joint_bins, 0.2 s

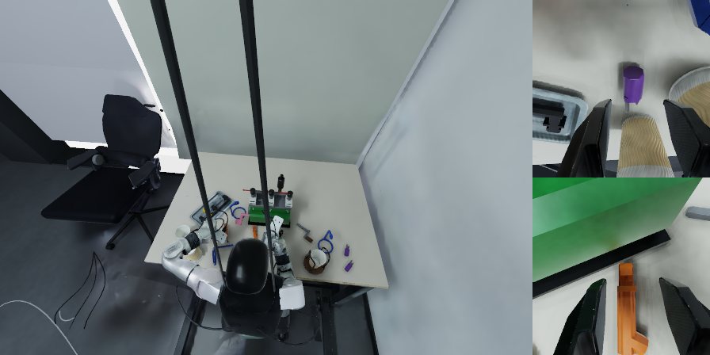R joints -37 -1 11 -9 63 51 -86, 332 -83 53, 65 -28 -71, -37 -93 2, 38. L joints -64 81 -68 -16 17 32 -80, 248 265 53, 3 30 -95, -98 18 2, 40. Camera -124 -46 1026, 63 4 -77, 9 -100 2

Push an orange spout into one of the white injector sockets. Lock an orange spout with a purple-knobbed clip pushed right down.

125 131 122 134 135 132 124 117 131 126 127 132 128 128 134 126
